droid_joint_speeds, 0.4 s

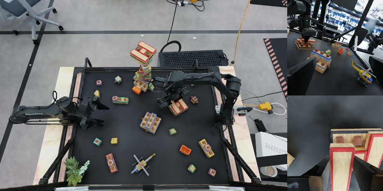R joints -18 109 79 -67 -6 41, 84 -155 61, -14 -8 -99, 49 -87 0, 31. L joints 3 2 0 2 12 -21, -26 218 181, -17 -99 1, -92 16 36, 80. Camera -295 17 1010, 41 0 -91, 0 -100 0

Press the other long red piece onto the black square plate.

[-0.01, 0.04, 0.04, -0.01, 0.00, -0.05, 1.00, 0.00, 0.00, 0.00, 0.00, 0.00, 0.00, 0.00]
